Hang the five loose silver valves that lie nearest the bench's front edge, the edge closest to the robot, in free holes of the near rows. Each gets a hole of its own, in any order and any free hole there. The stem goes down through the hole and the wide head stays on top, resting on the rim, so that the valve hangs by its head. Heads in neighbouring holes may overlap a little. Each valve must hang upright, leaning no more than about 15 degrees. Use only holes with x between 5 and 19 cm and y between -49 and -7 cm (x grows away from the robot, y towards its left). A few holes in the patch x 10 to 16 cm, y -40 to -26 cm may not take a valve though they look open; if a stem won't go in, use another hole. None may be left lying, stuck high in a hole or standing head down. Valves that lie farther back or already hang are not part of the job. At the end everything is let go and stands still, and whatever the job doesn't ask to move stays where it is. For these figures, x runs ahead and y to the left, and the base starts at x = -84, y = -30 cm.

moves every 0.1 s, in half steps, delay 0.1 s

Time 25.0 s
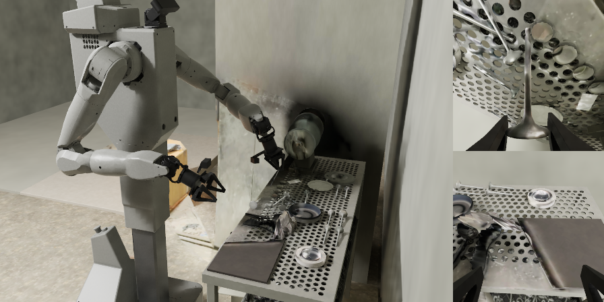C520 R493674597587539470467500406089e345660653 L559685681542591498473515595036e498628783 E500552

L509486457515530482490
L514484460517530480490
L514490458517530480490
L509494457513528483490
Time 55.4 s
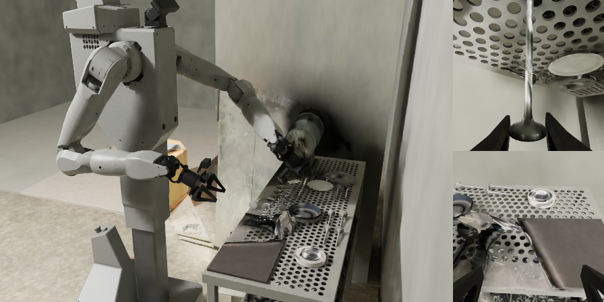C520 R493674597587539470467500406089e345660653 L588685667566571526463501593032e514617750 E500552

L497510497
L494510496502500499490
L493514498
L493510498502502499490
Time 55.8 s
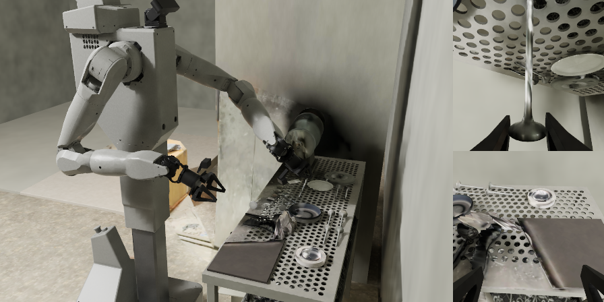C520 R493674597587539470467500406089e345660653 L587687666567570526464500593032e514618750 E500552

L497504499
hold
hold
hold
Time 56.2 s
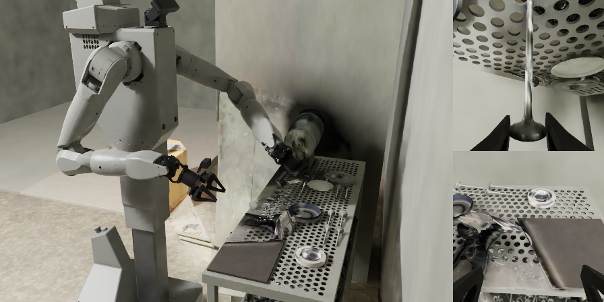C520 R493674597587539470467500406089e345660653 L587688666567569526464499593032e514619749 E500552

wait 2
L498504501498498501507
L497508497
L497510497
L496510495
L498510494
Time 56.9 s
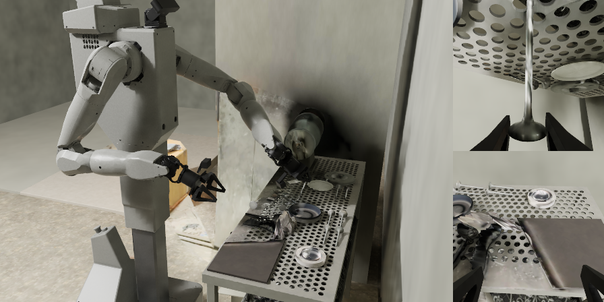C520 R493674597587539470467500406089e345660653 L587690666567570526464500593032e513620748 E500552

L499508496
L496508499
L496510499
L496508499e489514499
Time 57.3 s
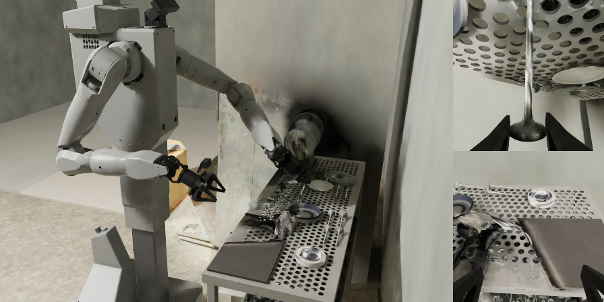C520 R493674597587539470467500406089e345660653 L586692665567570526463500593032e512621747 E500552

L495510497e489514497
L491514499
L493512498
L494508500
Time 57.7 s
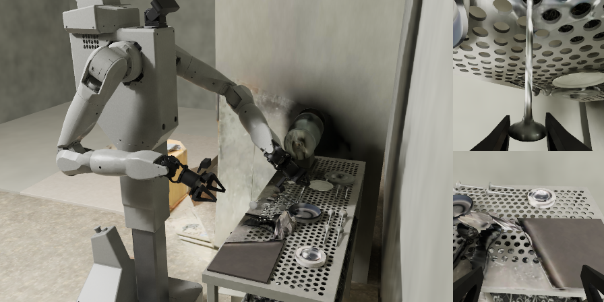C520 R493674597587539470467500406089e345660653 L585695665567570526463501593032e511623747 E500552

L494510500499502504500
L493512498
L491512499497500509500
L487512500496498514500
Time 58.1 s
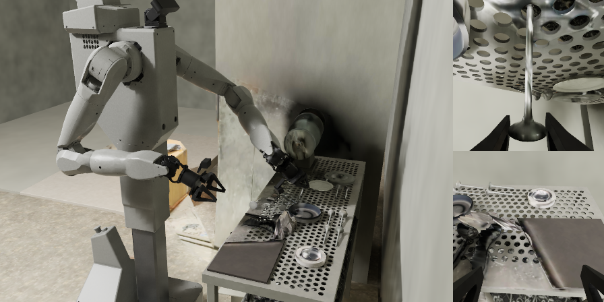C520 R493674597587539470467500406089e345660653 L584697665566571525464500593032e511624747 E500552

L489508497494498515500
L487510498495500516500
L485512499497500516500
L483514499497500516500
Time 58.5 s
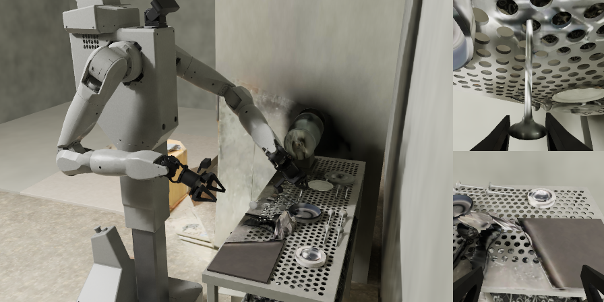C520 R493674597587539470467500406089e345660653 L583698664559577523464501593032e510624747 E500552

L483514499495500516500
L480514498494500519500
L481516500494500519500
L484514501494500515500
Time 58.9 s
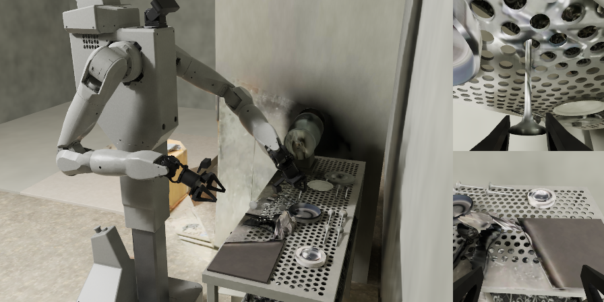C520 R493674597587539470467500406089e345660653 L581701663551584520464500593032e510625747 E500552

L484512501496500514500
L483512499495500518500
L483512499494498519500
L483514499494498519500
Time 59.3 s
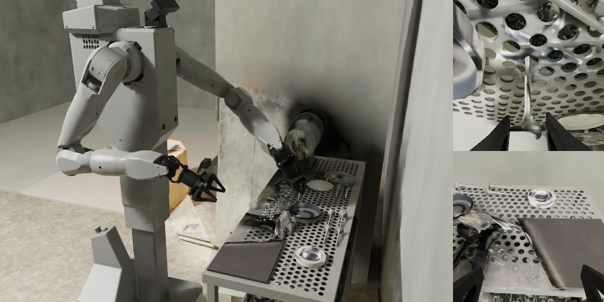C520 R493674597587539470467500406089e345660653 L579703662542589516463501593032e509626747 E500552

L483514499497500516500
L483514499496500514500
L483514499496500514500
L480516498497500516500
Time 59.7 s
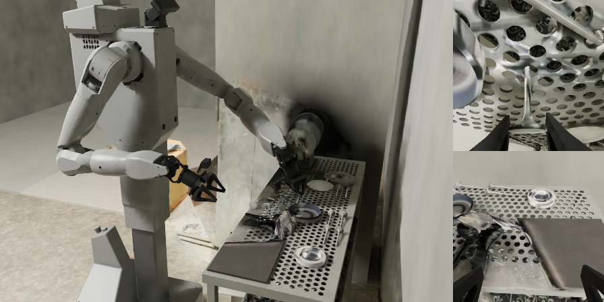C520 R493674597587539470467500406089e345660653 L578705662535593513463501593032e509626747 E500552

L482516497497500516500
L482512497496500514500
L486514496497500511500
L489516499498500507500
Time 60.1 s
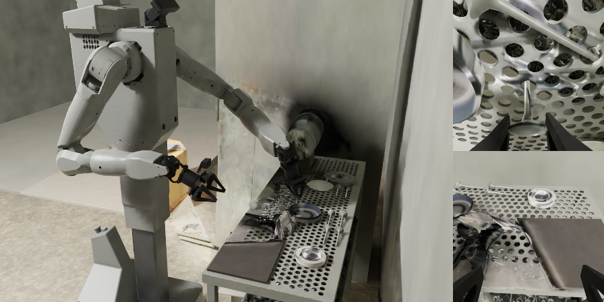C520 R493674597587539470467500406089e345660653 L576707662528595510463501593032e508627747 E500552

L491516497
L492516501499502504500
L491514499
L494514500
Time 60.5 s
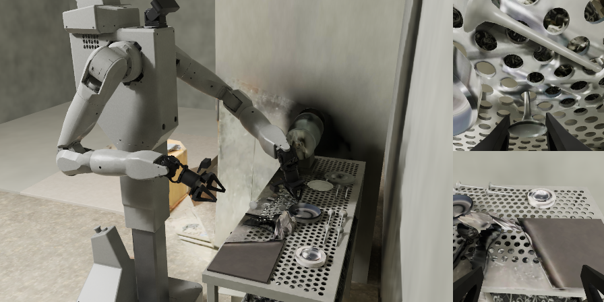C520 R493674597587539470467500406089e345660653 L575710661526596509464501593032e507628746 E500552

L496514499
L496514501
L496516501
L496514501
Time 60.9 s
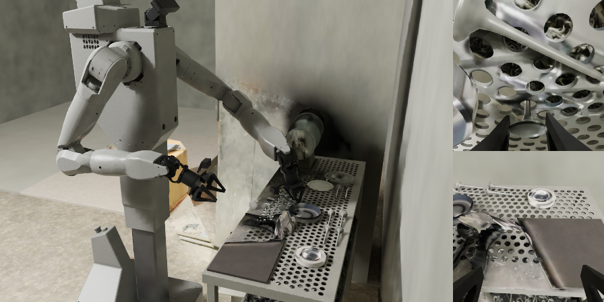C520 R493674597587539470467500406089e345660653 L575713661525596509464501593032e507629745 E500552

L496508501
hold
hold
hold
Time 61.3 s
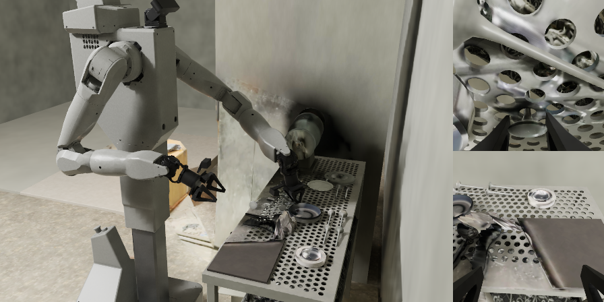C520 R493674597587539470467500406089e345660653 L575715661525596509464501593032e506630744 E500552

hold
L499498498501500502514
L500498500501500502513
L500498500498498501509
hold
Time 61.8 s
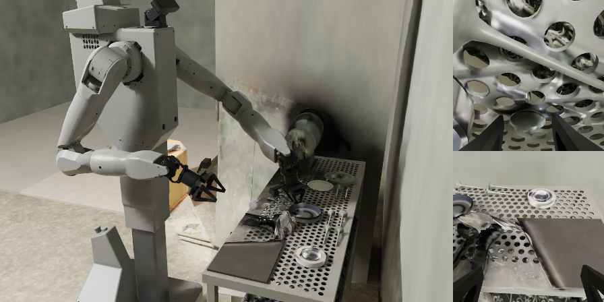C520 R493674597587539470467500406089e345660653 L575715661524597509464500593044e506630744 E500552

L501498502
hold
L500466500
L501436502
L505434503
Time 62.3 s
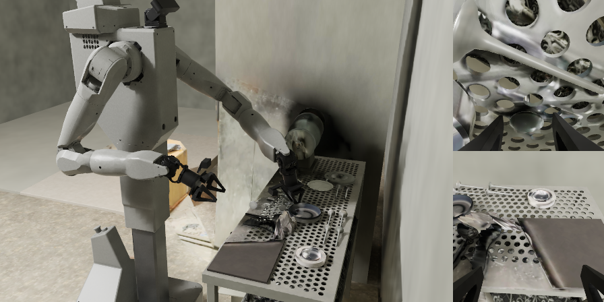C520 R493674597587539470467500406089e345660652 L573713661523597509464500593044e507629745 E500552

R508502510497490505463 L504434520498494501500
R516506524495480510463 L490434535495488504500
R518506522495478510478 L486446540495488504500
R520502517494480508500e502502434 L482464554495484504500
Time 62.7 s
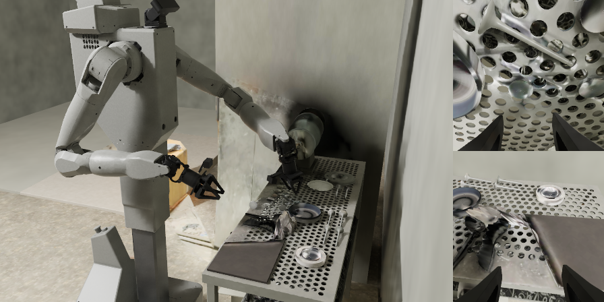C520 R495675600588543478477497403050e345660646 L571699664521598507460502591044e508626754 E500552

R519506519495478510500 L468480563494480508500
R518508524495476512500 L458490571493478511500
R518504517493478511500 L461490574493478511500
R519506521493478511500 L463486573492478509500
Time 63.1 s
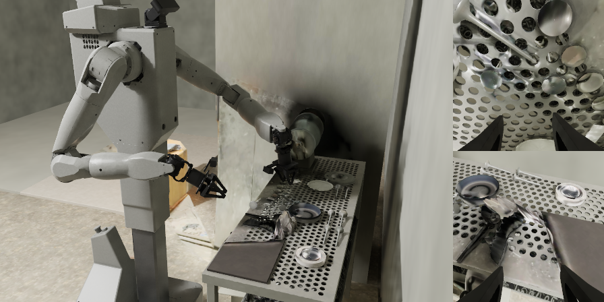C520 R499677605587549490492493401052e346661634 L564696675514599504446504584044e506626767 E500552

R519506521493478511500 L464484569492478509500
R520506517493478511500 L462486569494480508500
R520506517493478511500 L458486571495480510500
R520506517493478511500 L460486570493478511500
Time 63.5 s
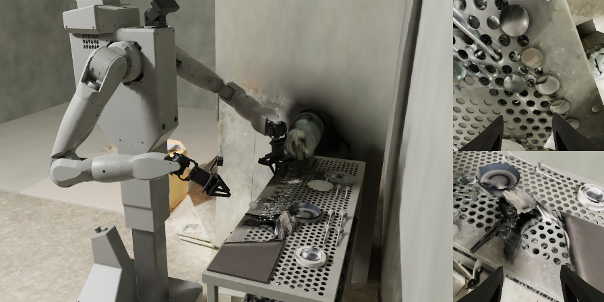C520 R502679610584555502509490401052e350661622 L556693687507600500435504576044e500625782 E500552

R520504517495478510500 L462486571492478509500
R520506517493478511500 L463486573492478509500
R520506515492480509500 L460486572492478509500
R520504517492478509500 L460486572494478508500
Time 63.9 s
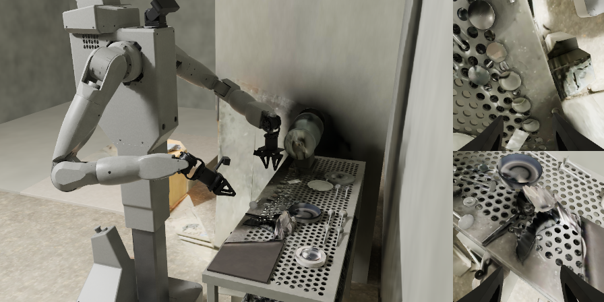C520 R506681616578561513525488404052e356660611 L548690699500600494423504564044e494623796 E500552

R520504515493478511500 L460486570495480510500
R521504514493480511500 L459486568493480511500
R523502512492480509500 L460486570492478509500
R521504514492478509500 L458486572494478508500
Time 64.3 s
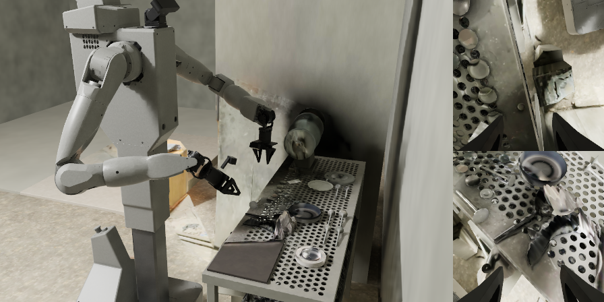C520 R509682620572566522539488409052e362659601 L541687709495599488416502554044e487619807 E500552

R521504514493478511500 L457488573495478510500
R526506515491476511500 L476494548498488507500
R530506520492472513500 L491498524
R534504520492468513500
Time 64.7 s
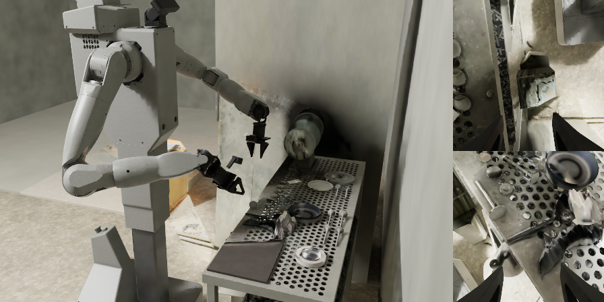C520 R512686629558574534559490420052e375656590 L535685721491598484410499543044e480613818 E500552

R537500515489468512500 L501496497
R539502517487468513500 L501496497
R539504523490466514500e600468457 L503496497
R540506527490466516500e607468465 L501496497
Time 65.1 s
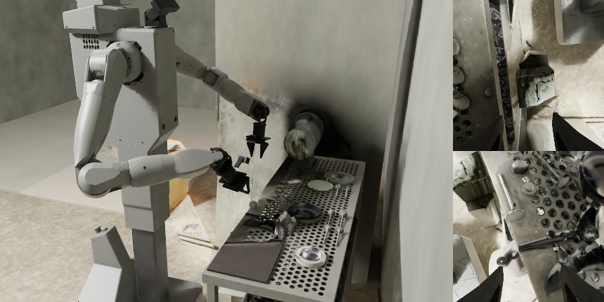C520 R516688634545580540573492433052e388653582 L535685721491598484410499543044e479613818 E500552

R543506528490464516500e613468472 L501496497
R546512531488462516500e615470484 L502496499
R546514531490464514500e610474496
R543512528493472511500e592480504
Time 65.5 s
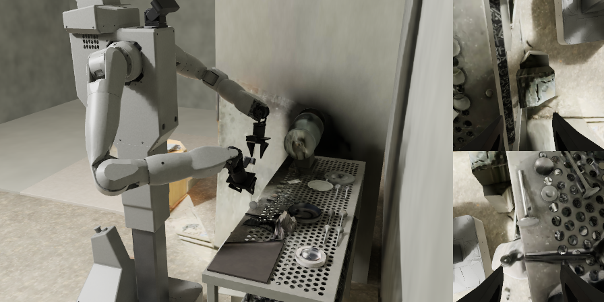C520 R520692639528586543586498449052e403649578 L535685721491598484410499544044e480614818 E500552

R533512525496484506500e561492512 L501496502
R526510515497494499500
R511516509
R502518508
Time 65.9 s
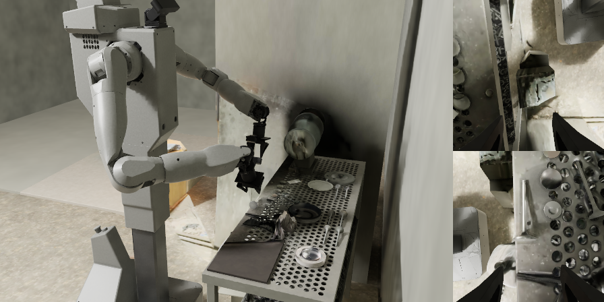C520 R526694644521587544591499459052e414648579 L535685721491598484410499544044e479614818 E500552

R502516508
R504514511501498502500
R504514511
R504512507
